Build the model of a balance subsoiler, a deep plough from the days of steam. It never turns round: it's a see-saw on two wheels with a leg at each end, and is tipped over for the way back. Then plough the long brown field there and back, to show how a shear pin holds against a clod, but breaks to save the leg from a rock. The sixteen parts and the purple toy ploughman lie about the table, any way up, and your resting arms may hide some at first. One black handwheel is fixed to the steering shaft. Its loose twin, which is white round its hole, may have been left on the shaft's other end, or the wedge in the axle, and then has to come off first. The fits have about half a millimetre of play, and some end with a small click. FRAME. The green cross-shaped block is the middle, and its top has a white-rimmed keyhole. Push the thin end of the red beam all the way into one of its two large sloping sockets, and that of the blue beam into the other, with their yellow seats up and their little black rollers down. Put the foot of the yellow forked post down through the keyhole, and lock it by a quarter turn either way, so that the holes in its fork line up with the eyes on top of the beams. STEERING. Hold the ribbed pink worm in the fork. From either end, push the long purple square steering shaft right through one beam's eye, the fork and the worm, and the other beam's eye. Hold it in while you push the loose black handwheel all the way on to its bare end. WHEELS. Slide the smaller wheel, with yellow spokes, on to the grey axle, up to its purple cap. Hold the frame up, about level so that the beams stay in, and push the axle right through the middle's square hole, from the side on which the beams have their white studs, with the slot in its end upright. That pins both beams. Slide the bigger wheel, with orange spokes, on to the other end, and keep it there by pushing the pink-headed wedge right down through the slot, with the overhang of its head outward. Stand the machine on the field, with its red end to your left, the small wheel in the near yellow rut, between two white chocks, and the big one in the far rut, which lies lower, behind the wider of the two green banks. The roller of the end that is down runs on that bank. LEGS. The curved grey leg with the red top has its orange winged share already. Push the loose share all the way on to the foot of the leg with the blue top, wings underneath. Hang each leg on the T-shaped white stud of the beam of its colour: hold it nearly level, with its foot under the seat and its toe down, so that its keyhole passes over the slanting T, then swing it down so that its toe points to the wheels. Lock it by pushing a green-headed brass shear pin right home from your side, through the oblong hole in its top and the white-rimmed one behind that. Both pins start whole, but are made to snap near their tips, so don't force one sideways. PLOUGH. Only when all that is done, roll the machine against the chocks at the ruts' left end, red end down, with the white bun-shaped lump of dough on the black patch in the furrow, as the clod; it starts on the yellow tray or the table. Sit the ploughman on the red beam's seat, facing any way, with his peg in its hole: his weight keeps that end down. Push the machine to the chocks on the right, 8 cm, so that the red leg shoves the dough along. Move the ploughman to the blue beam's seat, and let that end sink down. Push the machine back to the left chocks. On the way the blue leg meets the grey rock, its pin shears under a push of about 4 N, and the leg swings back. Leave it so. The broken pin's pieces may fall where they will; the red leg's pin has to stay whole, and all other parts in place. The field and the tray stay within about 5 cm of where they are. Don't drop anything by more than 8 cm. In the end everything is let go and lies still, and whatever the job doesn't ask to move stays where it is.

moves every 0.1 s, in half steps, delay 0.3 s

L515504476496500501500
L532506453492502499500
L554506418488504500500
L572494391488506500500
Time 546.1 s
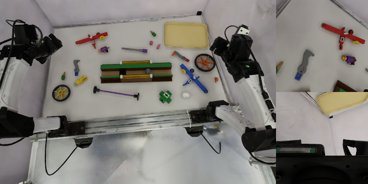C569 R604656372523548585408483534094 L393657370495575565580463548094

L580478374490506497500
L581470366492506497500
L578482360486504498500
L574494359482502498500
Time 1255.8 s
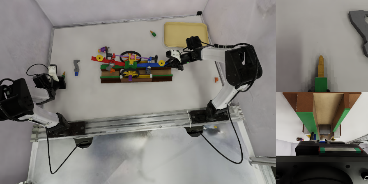C569 R536701370415552496504500400014 L377718359499564577600501501013

L501508496
L501508496
L501508496
L501508494
L499508494
L499508494
L500480502500498500490
L502450514502500502490
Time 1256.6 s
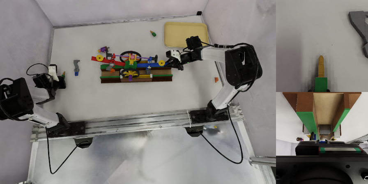C569 R536701370415552496504500400014 L377718360499564577600501501013

L537432507494498501490
L571414505490498501490
L618408490484496504490
L637418470476488505490
L645438454471480510490
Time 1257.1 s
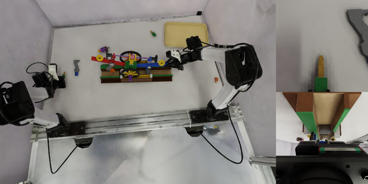C569 R536701370415552496504500400014 L380715359500568573600500500013

L638448449469474512490
L629446456482470517490
L623436469496468519490
L624430477517472524490
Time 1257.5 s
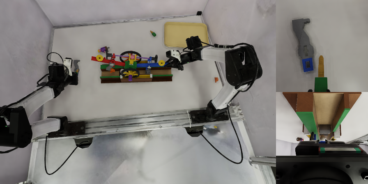C569 R536701370415552496504500400014 L407703356504576564599503490013

L627422485536476527490
L629414487556484529490
L632406490572490527490
L617412497577494520490
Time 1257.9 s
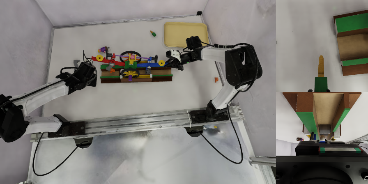C569 R536701370415552496504500400014 L433697349494581558598515489013

L603416504577498514490
L563426530563494504490
L537432552550492495490
L519436552539490487490
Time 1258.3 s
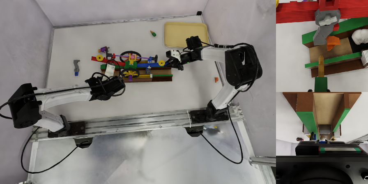C569 R536701370415552496504500400014 L456691344486565575593535487014

L514442543530492486490
L512450529524492487490
L509456523520494487490
L509458521520494487490
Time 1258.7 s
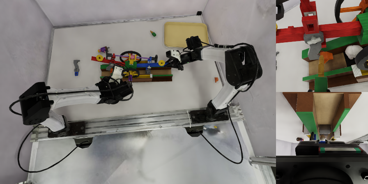C569 R536701370415552496504500400014 L462688346484552584590542492014

L507460519518494487490
L506462517517494488490
L504470514513494488490
L503478508509496491490
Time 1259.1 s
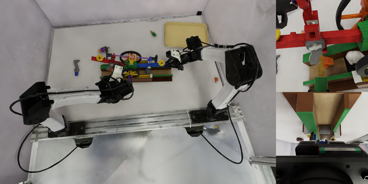C569 R536701370415552496504500400014 L462686348484549586591541494014

L500486502505498493490
L500492498
L500496498
L499496496
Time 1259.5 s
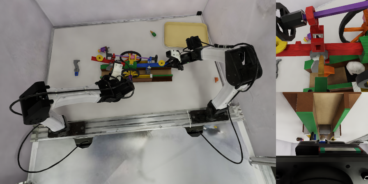C569 R536701370415552496504500400014 L463683350483544588592538498014

hold
hold
L500504498
L500506498
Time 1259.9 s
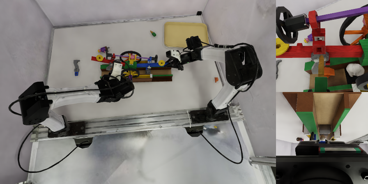C569 R536701370415552496504500400014 L463682350484543589593537499014

L500506498
L500506498
L500506498
L500506498
L500506498
L500504498
L500506498
L500506498
L498504498
L496504501496502501490
L494504503494502501490
L493504505494502499490
L491502509
L492500513
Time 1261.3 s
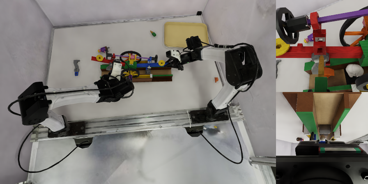C569 R536701370415552496504500400014 L463682350484544588593536499014

L495500509
L497502506
L499500504
L501500504
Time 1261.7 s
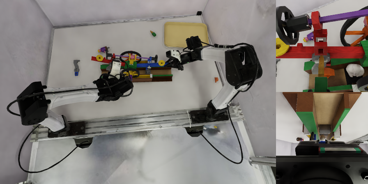C569 R536701370415552496504500400014 L462682351484546587593536498014

L499500504
L499500504
L499500504
hold
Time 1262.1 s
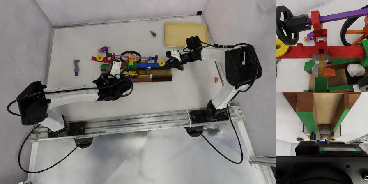C569 R536701370415552496504500400014 L462682351484546587593536498014

hold
hold
hold
hold
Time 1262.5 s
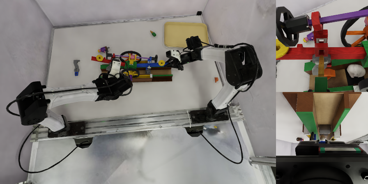C569 R536701370415552496504500400014 L462682352485546587593536498014

L503500504
L503500508
L504500512
L504498512
L506500511
L508500511
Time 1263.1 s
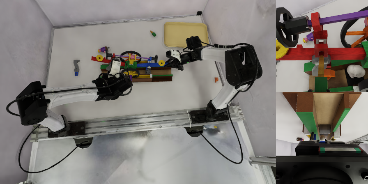C569 R536701370415552496504500400014 L462682352485546587593536497014

L506500511
L504500512
L503500510
L503500506
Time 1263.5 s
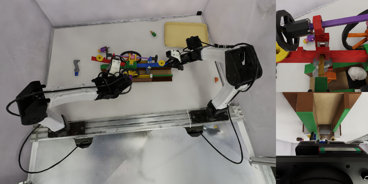C569 R536701370415552496504500400014 L462682354485546587593536497014

L503500504
hold
hold
hold
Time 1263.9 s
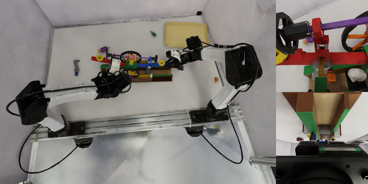C569 R536701370415552496504500400014 L462682354485546587594535497014

hold
hold
hold
hold
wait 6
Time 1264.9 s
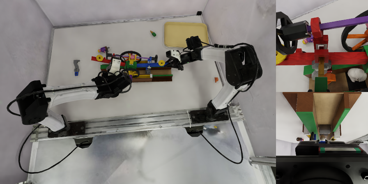C569 R536701370415552496504500400014 L462682355485546587593536497014

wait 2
L499500504
L499498506
L499498510
L500498512
L502498512
L502498512
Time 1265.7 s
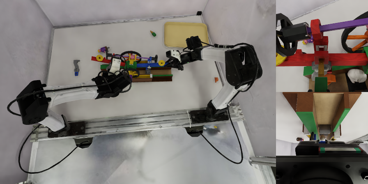C569 R536701370415552496504500400014 L462682355485546587593535497014

L502498512
L502500512
L499500510
L499500506
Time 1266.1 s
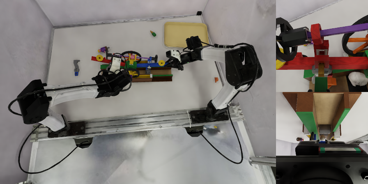C569 R536701370415552496504500400014 L462681357484546588593536498014

L501500504
hold
hold
hold
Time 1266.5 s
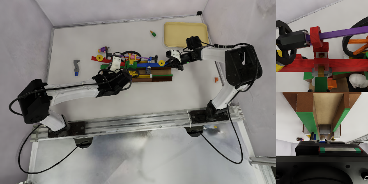C569 R536701370415552496504500400014 L462682357484546588593536498014

L501500506
L501500508
L501502510
L502502512
L502502512
L502502512
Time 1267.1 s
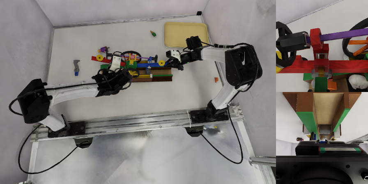C569 R536701370415552496504500400014 L462681358485546587593536497014

L501502510
L501502510
L501502506
L501502504
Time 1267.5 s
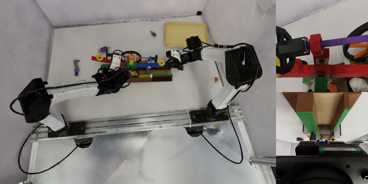C569 R536701370415552496504500400014 L462681360485546587594535498014

L501502504
L502502502
hold
hold
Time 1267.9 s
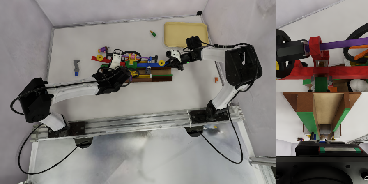C569 R536701370415552496504500400014 L462681361485546587593536497014

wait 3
L500502502
L501502504
L501502506
L501502506
L501502506
L501502506
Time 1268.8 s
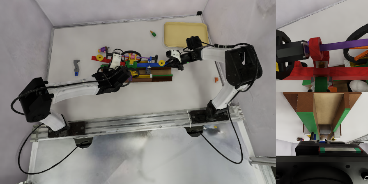C569 R536701370415552496504500400014 L463681361485546588593536498014

L501502506
L501504504
L501504504
L501504504
L501504504
L501502504
L500500500
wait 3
L500500500500500500514
L500500498500500500509
L499500496500500500516
L503500492500502500506
L506498481500502502510
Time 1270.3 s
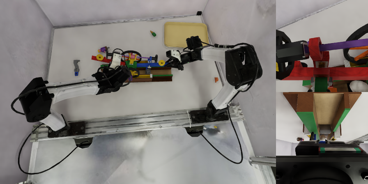C569 R536701370415552496504500400014 L462681362485546588593536498019

L507496475500502502505
L507492461498502502505
L504490453
L503486449
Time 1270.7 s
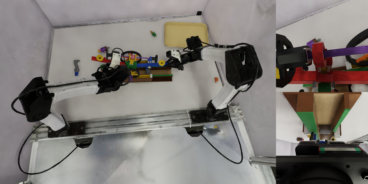C569 R536701370415552496504500400014 L462681362484546588594535499032

L499484460
L493478465
L492472467
L495470464
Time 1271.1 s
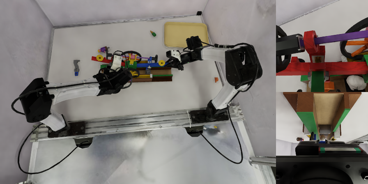C569 R536701370415552496504500400014 L464683358485548587593535497035

L495468464
L495464464506500499500
L494466467506500501500
L492468471506500501500
